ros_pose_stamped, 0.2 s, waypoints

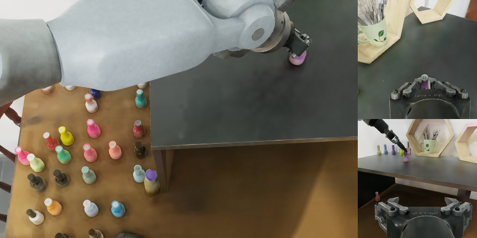R 297 -469 299, 89 36 -28, 38 -93 1, 102. L 575 -279 365, 39 -59 -71, -83 -56 0, 16. Camera 92 -15 986, 46 -2 -89, -5 -100 0
right_pose: {position: {x: 0.2970, y: -0.4693, z: 0.2988}, orientation: {x: -0.785, y: -0.157, z: -0.589, w: 0.110}}
right_gripper: {position: 0.1018}
left_pose: {position: {x: 0.5749, y: -0.2785, z: 0.3647}, orientation: {x: 0.816, y: -0.434, z: 0.336, w: 0.181}}
left_gripper: {position: 0.0157}

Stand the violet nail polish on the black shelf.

left_pose: {position: {x: 0.5750, y: -0.2783, z: 0.3647}, orientation: {x: 0.817, y: -0.434, z: 0.334, w: 0.180}}
left_gripper: {position: 0.0000}
